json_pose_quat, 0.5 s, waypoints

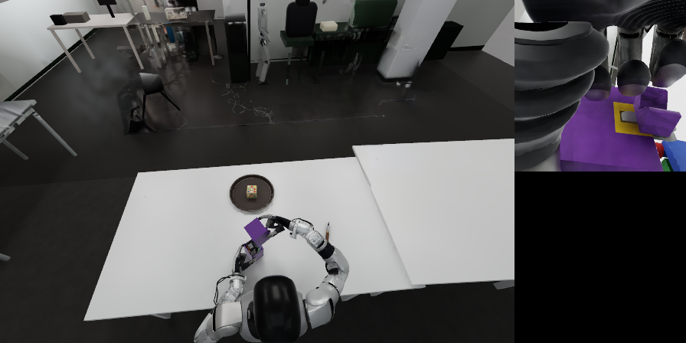R 285 9 256, -49 85 -20, -87 -49 2, 68, tips -13 -63 135, -13 -146 129, 4 -79 86, 19 -84 84, 33 -87 74. L 260 74 61, 51 -82 -26, 85 52 0, 69, tips -18 58 138, -20 142 132, -1 79 85, 14 83 83, 28 83 77. Camera -73 42 1062, 64 -2 -77, -6 -100 -2
{"right": {"position": [0.285, 0.009, 0.256], "rotation": [0.314, -0.666, 0.393, 0.550], "gripper": 0.068, "thumb": [-0.013, -0.063, 0.135], "index": [-0.013, -0.146, 0.129], "middle": [0.004, -0.079, 0.086], "ring": [0.019, -0.084, 0.084], "little": [0.033, -0.087, 0.074]}, "left": {"position": [0.260, 0.074, 0.061], "rotation": [0.533, 0.388, 0.691, -0.297], "gripper": 0.069, "thumb": [-0.018, 0.058, 0.138], "index": [-0.020, 0.142, 0.132], "middle": [-0.001, 0.079, 0.085], "ring": [0.014, 0.083, 0.083], "little": [0.028, 0.083, 0.077]}}

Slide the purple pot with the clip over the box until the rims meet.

{"right": {"position": [0.276, 0.020, 0.258], "rotation": [0.359, -0.628, 0.349, 0.596], "gripper": 0.025, "thumb": [-0.013, -0.062, 0.135]}, "left": {"rotation": [0.530, 0.391, 0.691, -0.297], "gripper": 0.027, "thumb": [-0.019, 0.058, 0.138]}}
